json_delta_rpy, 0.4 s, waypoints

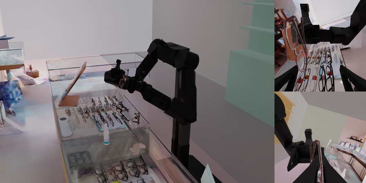R 474 -4 487, -20 92 34, 94 8 33, 8. L 438 59 426, 13 -99 -11, -94 -9 -34, 80. Base. Camera 1083 1689 1010, -36 -87 -34, -92 39 0

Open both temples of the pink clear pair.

{"right": {"position": {"x": 1.2, "y": -1.2, "z": -4.1}, "rotation": {"roll": -1.6, "pitch": -0.2, "yaw": -0.2}, "grip": 0.00}, "left": {"position": {"x": -1.2, "y": -9.3, "z": 3.0}, "rotation": {"roll": -0.7, "pitch": 0.3, "yaw": 0.1}}}
